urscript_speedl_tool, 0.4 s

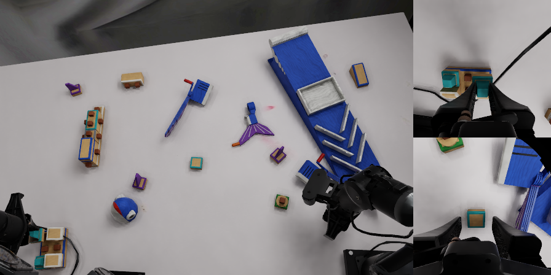R 226 802 162, -1 100 0, 55 0 84, 48. L -502 767 113, 1 100 -1, -13 1 99, 19. Camera 843, -9 91 41, 99 10 0

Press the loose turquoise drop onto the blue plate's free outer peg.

speedl(in_tool([0.000, 0.000, 0.000, 0.00, 0.00, 0.00]), a=5) # right
rq_move(133) # right
speedl(in_tool([-0.006, -0.001, 0.025, 0.00, 0.00, 0.00]), a=5) # left
rq_move(255) # left
